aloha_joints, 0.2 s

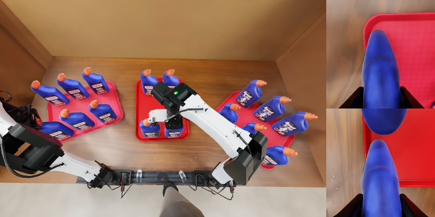R joints 43 98 91 -82 1 -51, 224 -38 188, 1 1 -100, 100 7 1, 37. L joints 57 110 106 -86 0 -55, 205 549 189, 2 1 -100, 92 39 2, 36. Camera 5 6 811, 42 -1 -91, 1 -100 1
[0.996, 1.924, 1.857, -1.494, -0.002, -0.955, 0.38, 0.757, 1.704, 1.590, -1.439, 0.023, -0.884, 0.39]

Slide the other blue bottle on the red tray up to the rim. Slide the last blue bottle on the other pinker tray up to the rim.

[1.001, 1.930, 1.855, -1.500, -0.005, -0.951, 0.57, 0.756, 1.710, 1.597, -1.441, 0.022, -0.884, 0.57]
